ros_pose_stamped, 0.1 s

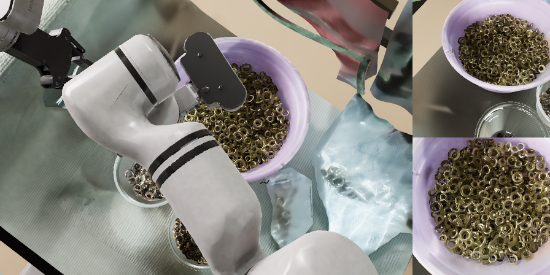R 326 -40 150, 8 -3 -100, -39 -92 -1, 5. L 331 141 195, 24 -40 -88, -87 -50 0, 25. Camera 227 -156 800, 20 14 -97, 57 -82 1
right_pose: {position: {x: 0.3255, y: -0.0401, z: 0.1503}, orientation: {x: 0.979, y: -0.198, z: 0.044, w: 0.005}}
right_gripper: {position: 0.0050}
left_pose: {position: {x: 0.3314, y: 0.1412, z: 0.1948}, orientation: {x: 0.841, y: -0.485, z: 0.209, w: 0.118}}
left_gripper: {position: 0.0251}

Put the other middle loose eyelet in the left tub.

right_pose: {position: {x: 0.3042, y: -0.0221, z: 0.1508}, orientation: {x: 0.982, y: -0.184, z: 0.043, w: 0.005}}
right_gripper: {position: 0.0000}
left_pose: {position: {x: 0.3313, y: 0.1412, z: 0.1947}, orientation: {x: 0.841, y: -0.485, z: 0.209, w: 0.118}}
left_gripper: {position: 0.0257}
